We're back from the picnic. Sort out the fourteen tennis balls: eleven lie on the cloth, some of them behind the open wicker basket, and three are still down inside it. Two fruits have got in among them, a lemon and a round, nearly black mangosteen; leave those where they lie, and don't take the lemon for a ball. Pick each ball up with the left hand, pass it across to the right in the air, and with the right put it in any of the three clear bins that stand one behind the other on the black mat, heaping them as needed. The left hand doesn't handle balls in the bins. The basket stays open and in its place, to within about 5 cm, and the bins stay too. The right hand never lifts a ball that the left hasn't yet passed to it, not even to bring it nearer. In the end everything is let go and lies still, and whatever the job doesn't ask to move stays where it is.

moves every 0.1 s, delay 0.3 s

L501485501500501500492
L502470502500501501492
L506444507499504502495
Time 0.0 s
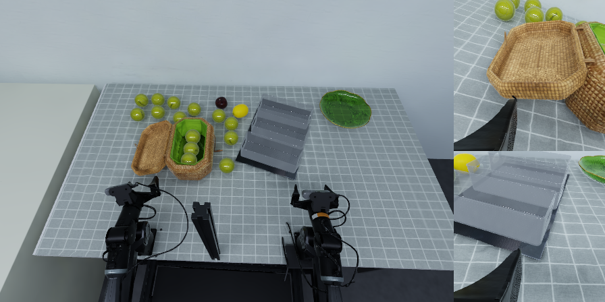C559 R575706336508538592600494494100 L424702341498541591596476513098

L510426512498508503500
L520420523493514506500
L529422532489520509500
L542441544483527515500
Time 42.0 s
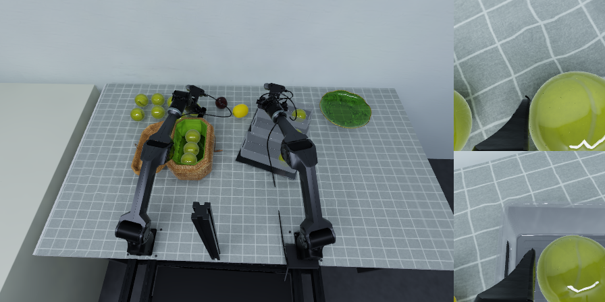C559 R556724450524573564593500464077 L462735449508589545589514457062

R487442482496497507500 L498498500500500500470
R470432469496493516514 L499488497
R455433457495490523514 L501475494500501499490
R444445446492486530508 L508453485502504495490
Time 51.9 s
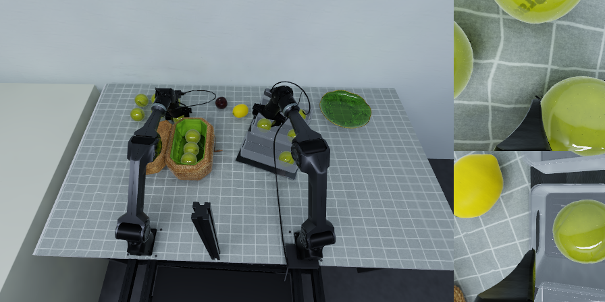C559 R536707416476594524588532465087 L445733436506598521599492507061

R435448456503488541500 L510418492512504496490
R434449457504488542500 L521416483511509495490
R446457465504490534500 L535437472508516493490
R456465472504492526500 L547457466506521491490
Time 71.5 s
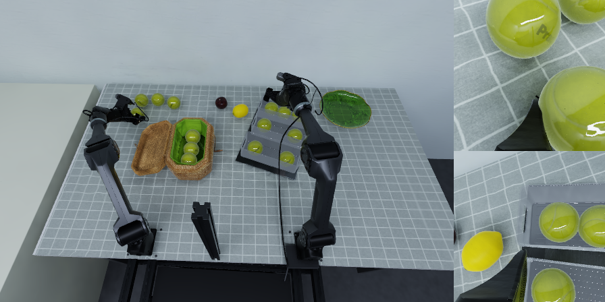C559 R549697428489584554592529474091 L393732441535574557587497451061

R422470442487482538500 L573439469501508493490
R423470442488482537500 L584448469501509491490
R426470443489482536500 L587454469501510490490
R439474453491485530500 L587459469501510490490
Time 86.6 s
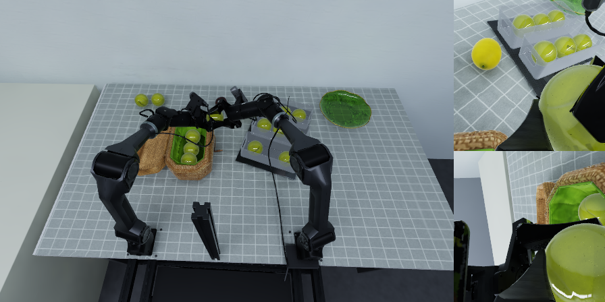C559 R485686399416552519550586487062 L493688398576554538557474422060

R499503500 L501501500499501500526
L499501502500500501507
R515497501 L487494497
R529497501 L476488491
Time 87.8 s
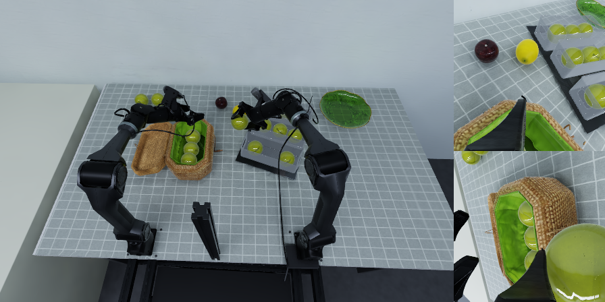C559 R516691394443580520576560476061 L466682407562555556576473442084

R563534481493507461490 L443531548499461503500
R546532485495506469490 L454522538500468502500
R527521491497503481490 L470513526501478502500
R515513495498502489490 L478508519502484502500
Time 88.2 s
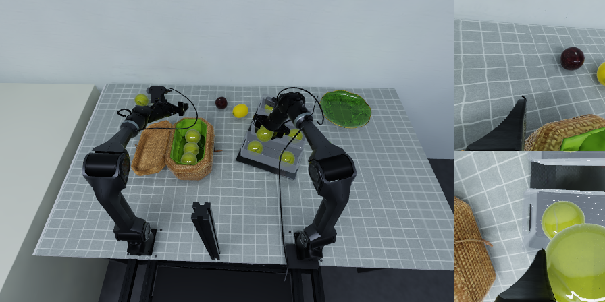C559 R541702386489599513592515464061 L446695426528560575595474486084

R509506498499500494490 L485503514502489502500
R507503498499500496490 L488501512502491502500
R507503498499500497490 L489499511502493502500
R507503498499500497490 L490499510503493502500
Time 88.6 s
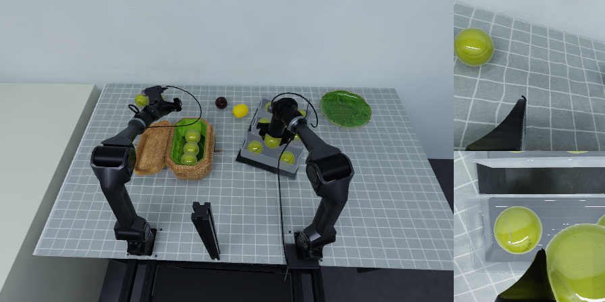C559 R546706384502599510592502462061 L439701433512562578597475505084

R506503498 L492498510503494501500
R504502499 L494498510503494501500
R503501499 L494499510504495501500
R502501499 L494500510503495501500
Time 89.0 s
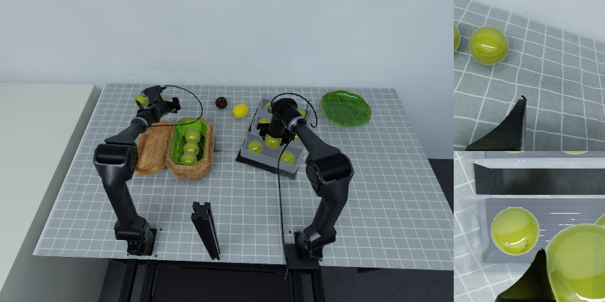C559 R547707384504599510593500462061 L436703435505563577596477513084

L493502511503494501500
L493503512503493501500
L487509516502488501500
L482515520501485501500
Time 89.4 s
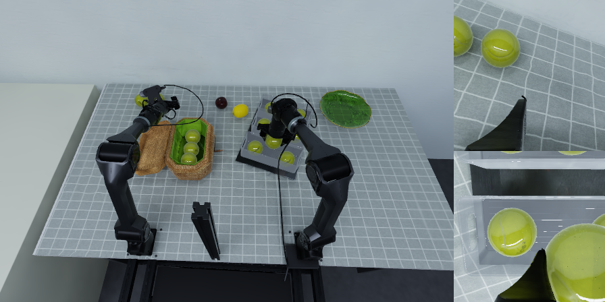C559 R547707384505599510593499462061 L434705437499562578596478519084

L472527530500475501500
L463537538499468502500
L465536535499469502500
L469532529499474502500
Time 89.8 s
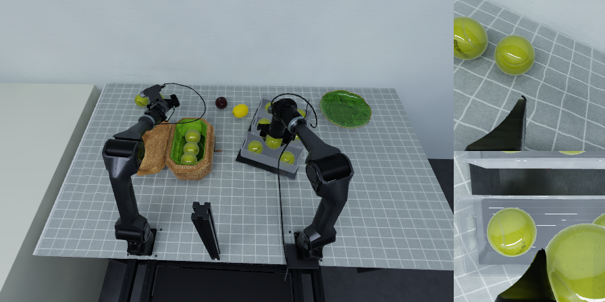C559 R547707384505599510593499462061 L429710445486561578591478534084

L481517516499484501500
L491505507500492500500
L497498502
L500496502
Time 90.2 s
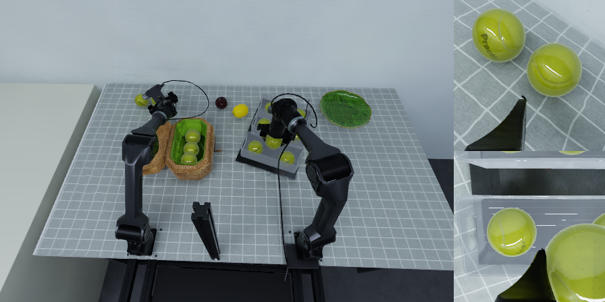C559 R547707384505599510593499462061 L419722455461562568577481561084

L500497501
L500498501
L499498501
L500498501
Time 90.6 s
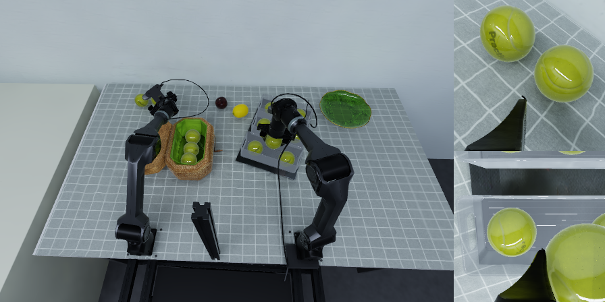C559 R547707384505599510593499462061 L419722456460562567576481563084

L499498501
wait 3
R503511499 L495503507
R507523499 L491508514
R506531500 L486517523
R505534504 L480525527
R502529506 L479525523
R501523506 L482522517
R501512505 L487516512
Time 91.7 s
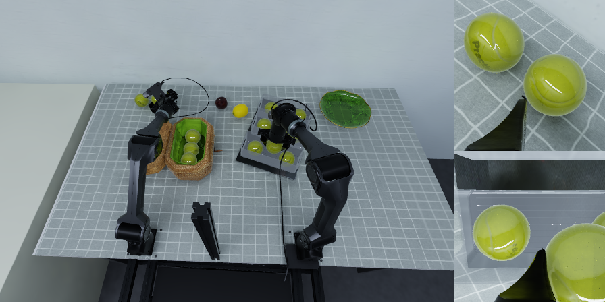C559 R548717382505600508592498462061 L416726465460560569577481561084

R502505504 L491512510
R502502504502500500518 L494508505
R502501504502500500518 L496505501
R502500504501500500514 L497504499
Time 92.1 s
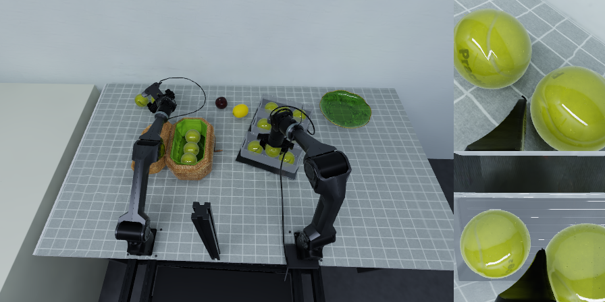C559 R548721382505600508593498462061 L413731469459561568576482562084

R502500504 L497502499
R501488503 L497502499500499499460
R500476502 L497502499500499499460
R484455504502498509500 L497502499500499499460
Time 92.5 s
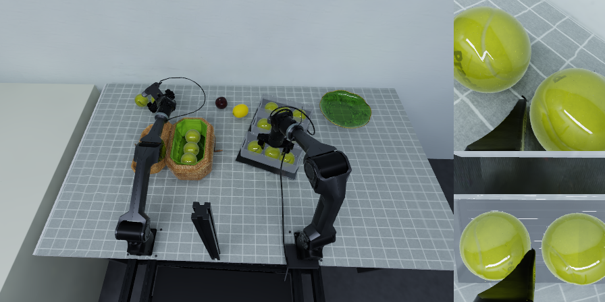C559 R549721382505599509592499462077 L412732469459561568576482562077

R469440505503496519500 L498502499500500499468
R448434508505494532514 L499502500500500499469
R434436509506492540514 L499502500500500500469
R427442510507491545508 L501488498499501500490
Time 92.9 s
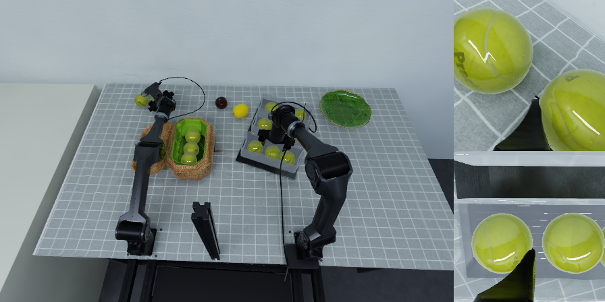C559 R544709385495599512593510464081 L412732469459562568576482562062

R425445511508491547500 L502474497500502500490
R427447512508491547500 L512460489500507500490
R429449514509492547500 L522447484501512500490
R440458513507493539500 L539438476504519499490
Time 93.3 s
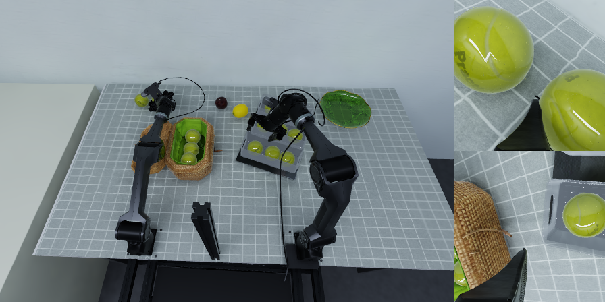C559 R522692388449585516580553474092 L412731468460564566576483562061

R452466512506495531500 L552435471506525500490
R471478507504497518500 L561441464506530499490
R483485504503499510500 L568446462506533500490
R491489501503499505500 L561457467506530499490
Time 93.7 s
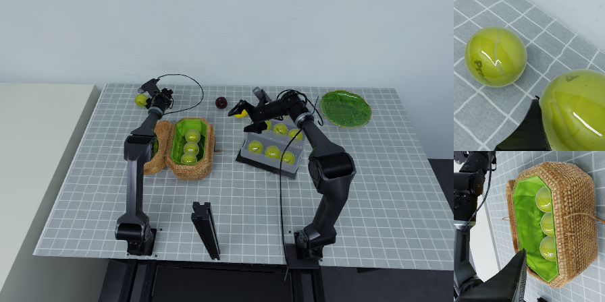C559 R505681393421559518556581482092 L418717459471565570583481552061

R493491500502499503500 L552465472505525499490
R493493500502499502500 L541473479505520499490
R494493500 L535478482504517499490
R495494500 L531479485504516499490
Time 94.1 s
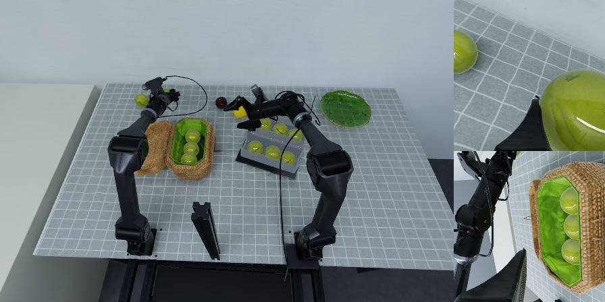C559 R503679394418554519551584484092 L435704446496563577595479523061

R497496500 L529480486505515499490
R498498500 L529479486505514499490
L528479485505514500490
L531479482505516500490
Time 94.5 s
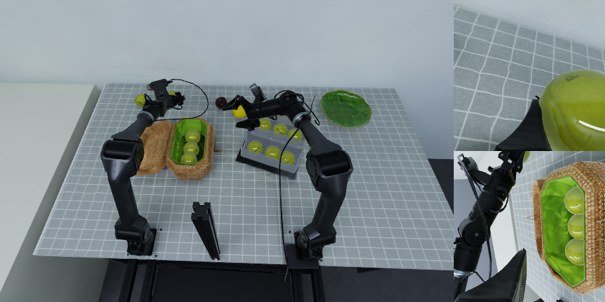C559 R501677394417552519550585485092 L444700439511563577597477506061

L534480479504518500490
L546480470504524499490
L555479462504529498490
L568479452504537498490
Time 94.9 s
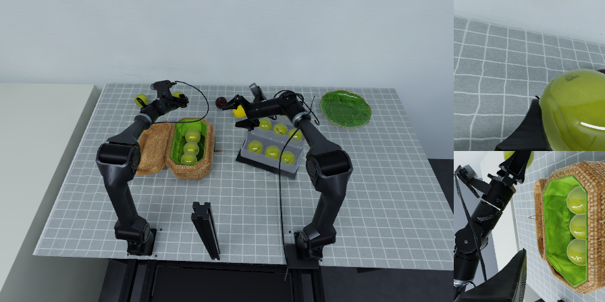C559 R501677394417552519550585486092 L453695432526561575596475487061

L576478444504541498490
L579483440504543498490
L579488438504542497490
L566494447503535497490
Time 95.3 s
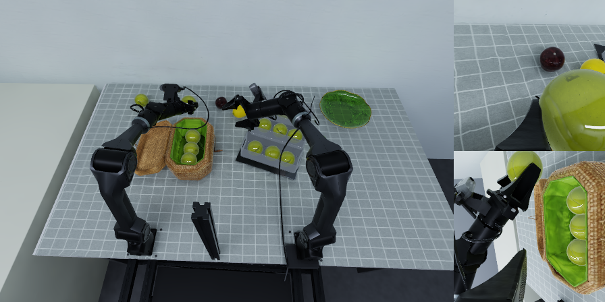C559 R501677394417552519550585486092 L472690417553558562584474452061

L554497457503527498490
L533496474502516498490
L518496486502508498490
L509496493501504498490
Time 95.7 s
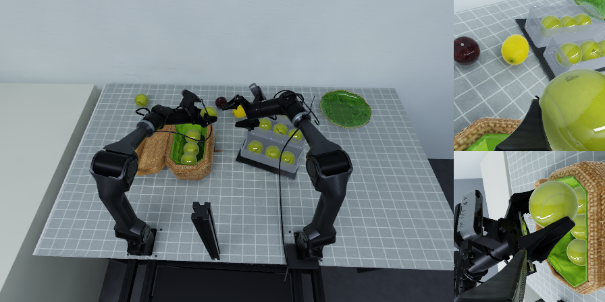C559 R501677394417552519550585486092 L490689400573556540561474425061

L506497496
L505496496
L505496496
L504497497
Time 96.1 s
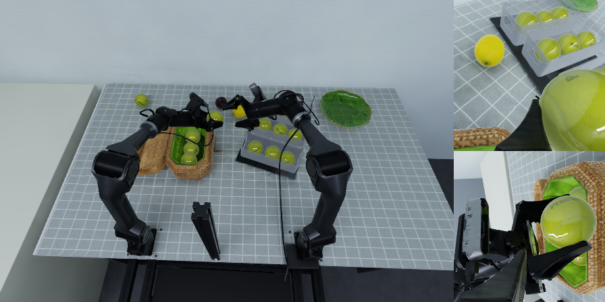C559 R501677394417552519550585486092 L492689399575555538558474423061

L503497498
L503498498
L502499499
hold
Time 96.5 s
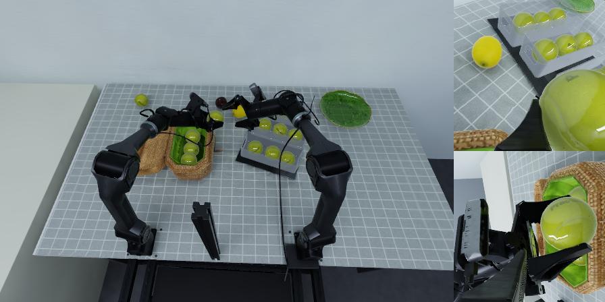C559 R501677394417552519550585486092 L493689398576554537557473422061

hold
hold
hold
R491508504
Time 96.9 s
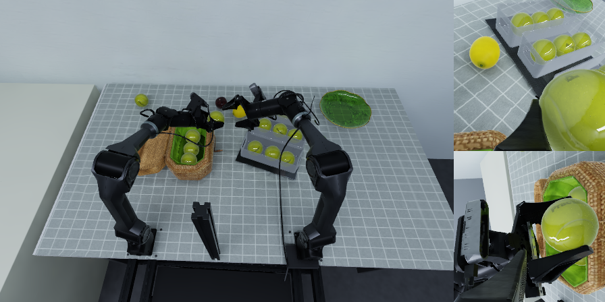C559 R501677394417552519550585486092 L493689398576554537557473422061

R482517509
R467524511
R458527511
R462522509
R470516507
R484507505
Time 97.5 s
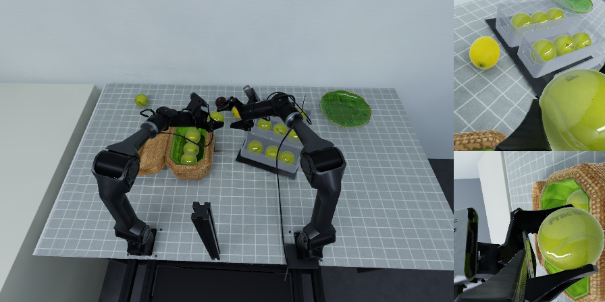C559 R490686397417553518551585486092 L493689398576554537557473422061

R493501503
R499498502500501501460
R500498501500501501460
R500498501499500501460
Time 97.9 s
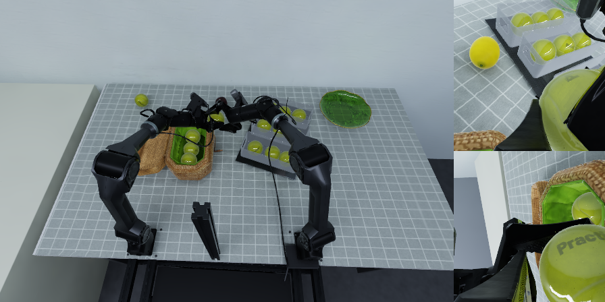C559 R485689399417553518551585486085 L493689398576554537557473422061

R501499500499500501468
R501499500499500501469
R500500500500500500470
R500499499500500500470 L500499500500500500531
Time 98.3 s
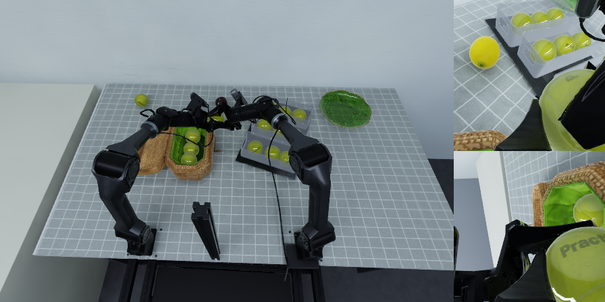C559 R484689399417552518550585486061 L493689398576554537557473422061

L500499500500500500531
L500499500500500500525
L500500500500500500507
R514500500 L489494495
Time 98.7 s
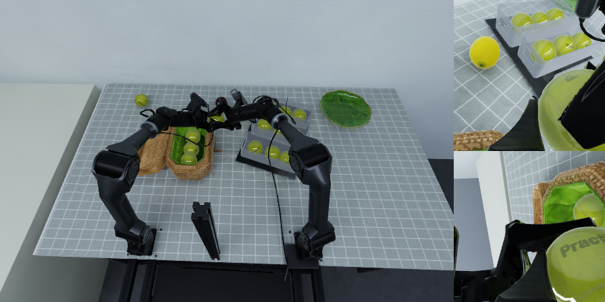C559 R484689399417552519550585486061 L493688398576554537557473422085

R528500501 L479488489
R552500511502503494490 L455491494500498501500
R570499521505505488490 L434501502500495503500
R581500531508508480490 L421515515500491505500
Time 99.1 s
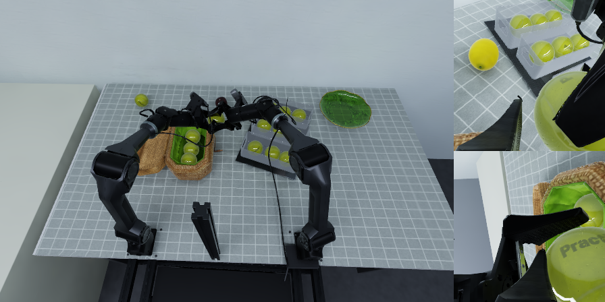C559 R487689399417552519550585485061 L492685396577552537556474421091

R586503536510510475490 L418524522501490506500
R586503541511512470490 L419530528501489506500
R586503543512513467490 L420536531501488506500
R586504545513514465490 L421537535501486506500
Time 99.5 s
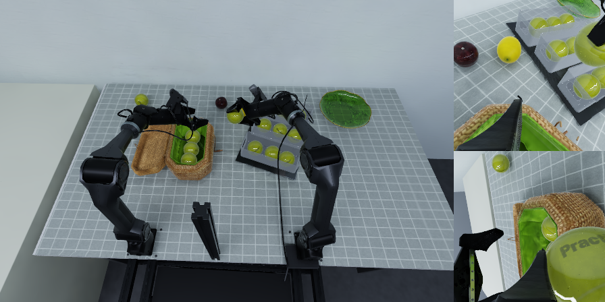C559 R514690409431566530565575485061 L466685403571553546564478427091

R587507547513515463490 L422534537503485506500
R588511549514517462490 L422533540504484506500
R588511551515518461490 L420534542504482507500
R586511551515517462490 L420535543504481507500
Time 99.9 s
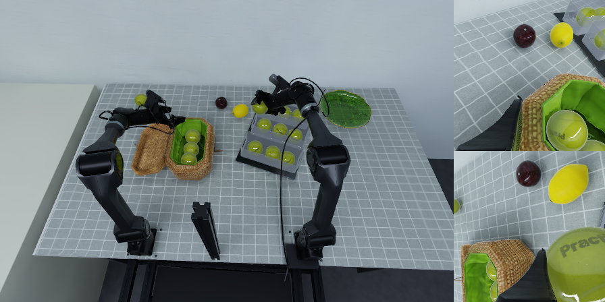C559 R538691420459580544584552483061 L445694412562556555574482435091

R584512551515516463490 L420536544504481507500
R568514541513513470490 L421536544504481507500
R552515531511510476490 L421537544504481507500
R530508519507506486490 L425537545504481506500
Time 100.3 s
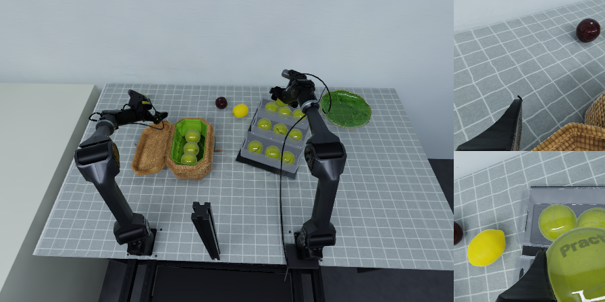C559 R564697435502582558594517471061 L422704427547556568585491449091

R516501510505502492490 L428538545503482506500
R508497505503500496490 L444534539502485505500
R506494504503500497490 L458530533501488504500
R505495503502500497490 L475521519500492502500
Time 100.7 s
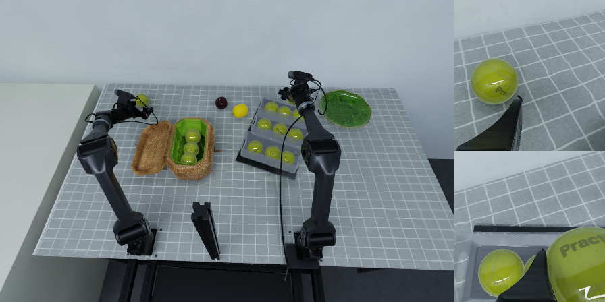C559 R577703442522576561593502464061 L400715444529554579594500465091

R505495503502500497490 L486513508499495501500
R505496502 L492509501
R503497502 L494507500
R502498501 L494508499
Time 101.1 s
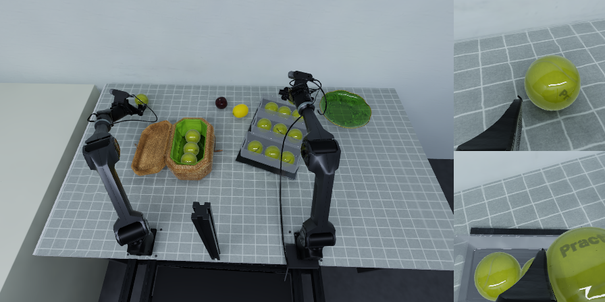C559 R577702442524575562593500464061 L391721452521553582597503474091

L494508499
L496507499
L497505499
L498503500
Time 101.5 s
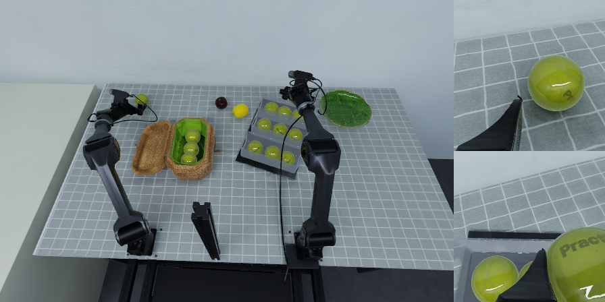C559 R578702443524574563593500464061 L390722452520553582597503475091

hold
hold
hold
hold
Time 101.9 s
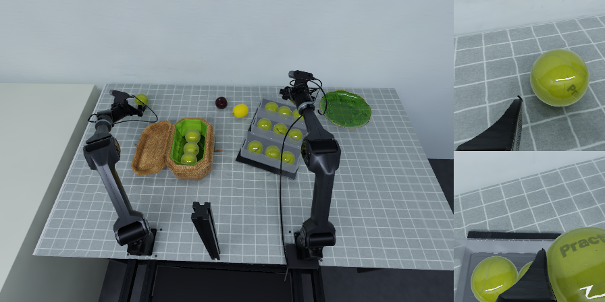C559 R578702443524574563593500464061 L390723452519554582597503475091

R500510501 L500504507
R500520501 L501508515
R500528501 L505514526
R500532501 L507520533
R500530501 L511519531
R500526500 L511516525
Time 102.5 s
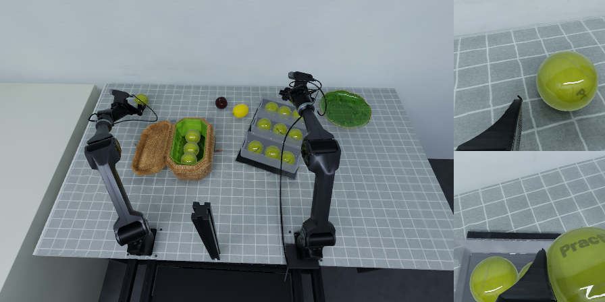C559 R578706443524573564593500464061 L388726458518553583597504476091

R500517500 L509511517
R500510500 L507508513
R500506500499500500518 L507504507
R500506499499500500518 L506503503
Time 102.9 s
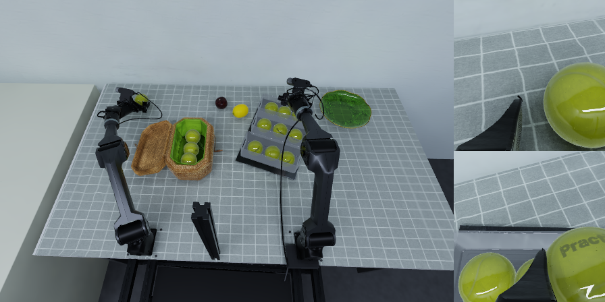C559 R578712443524573564593500464061 L391731466517554583597504477091

R500506499499500500514 L507501500
R500506499 L507500500
R500493498 L507500500500502500460
R499480498 L507500500500502500460
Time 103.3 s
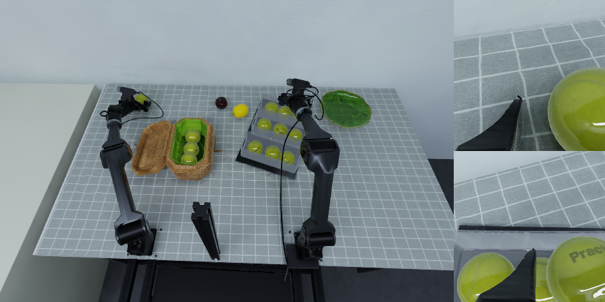C559 R578712443524573564593501464077 L391732467518554582597504477091

R482465486497497506500 L506500500500502500460
R464454475495494512500 L503500499500501499468
R443452462493491520515 L502500499500501499469
R429457455492488525515 L502500500500500499469
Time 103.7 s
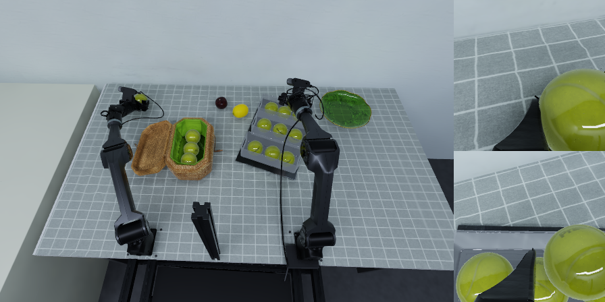C559 R578710442524574563593500464077 L392732467518554582597504476062

R420466450489486530508 L502488492
R418474447487484532500 L502476484499501499490
R417478445486482535500 L518462472499504499490
R417478443486481536500 L531448466501506499490
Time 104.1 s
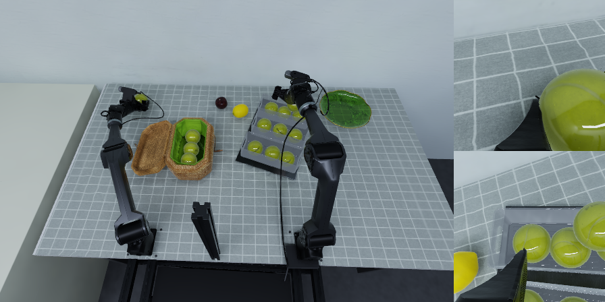C559 R560694431499580559594521472091 L393732466519555581597503475061

R416477443486481538500 L548444461501508498490
R416476443486481538500 L559447460501510498490
R417476444486481537500 L570456459500512497490
R420475444487481536500 L574462458499513496490
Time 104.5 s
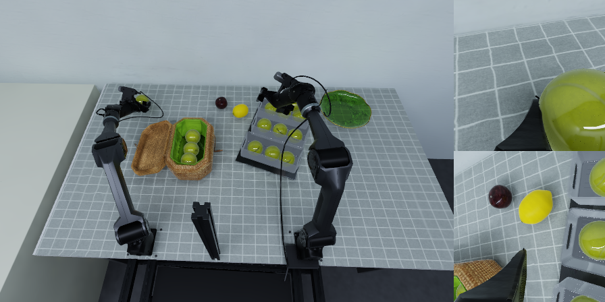C559 R531687413454578542580558482092 L403718453526557578595499469061

R434478453490485530500 L576466458498514495490
R447480461493488524500 L575468458497515495490
R467484475497492515500 L576470457497516494490
R481488485499495508500 L577472456496516494490
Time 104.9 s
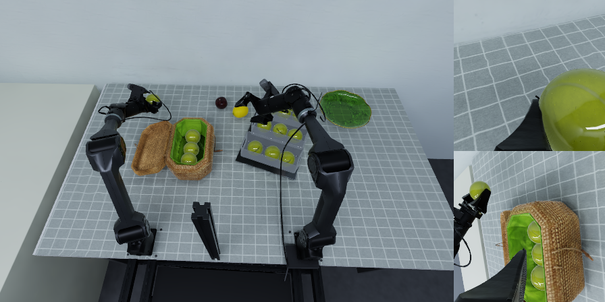C559 R508681399423559524557580484092 L427706438540557572589494455061

R490490491501496504500 L577475456496516494490
R494492493501497503500 L578477456496517494490
R494492493501497503500 L578480455496517495490
R494493493500497503500 L578481455496517495490
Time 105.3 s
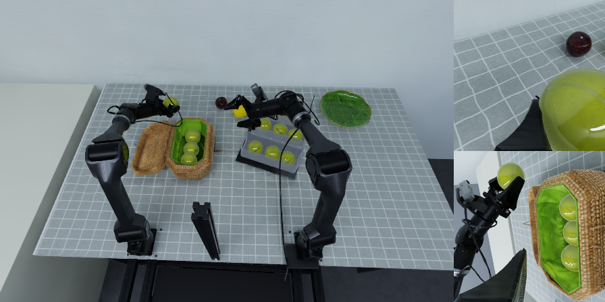C559 R503680396418554521551584484092 L453697423556557560579486440061

R495494493500497502500 L576483456496516495490
R496497495 L574485457496515495490
R498498497 L560489464496512496490
L548492471497509497490
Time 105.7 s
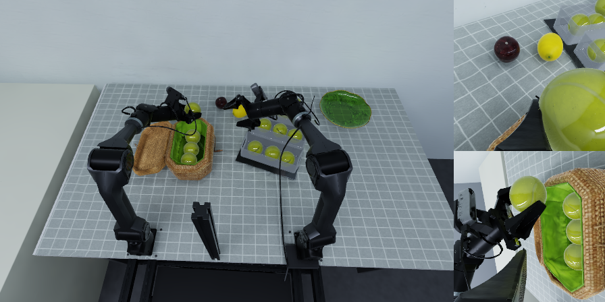C559 R502678395417552520550585485092 L475691409568555548567479429061

L526495484498505498490
L510497494
L501498500
L499498501
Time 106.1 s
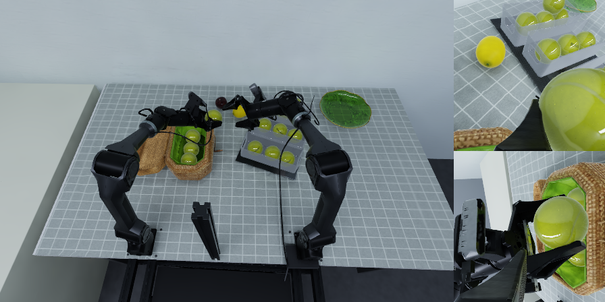C559 R501678394417552519550586485092 L494689397576554536556474421061

L498497502
L498498502
L498498502
L499498501
L499498501
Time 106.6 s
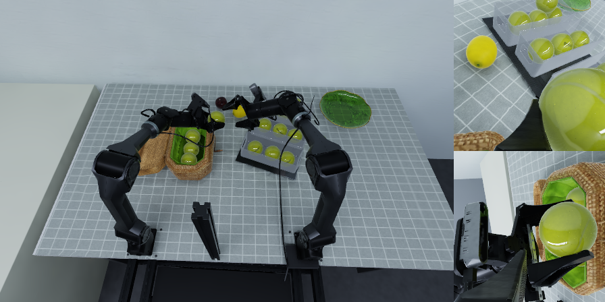C559 R501678394417552519550586485092 L494689397576554535556473421061

L499498501
L499498501
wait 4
R490506503
R480513506
R467521510
R459527513
R463524513
R471519511
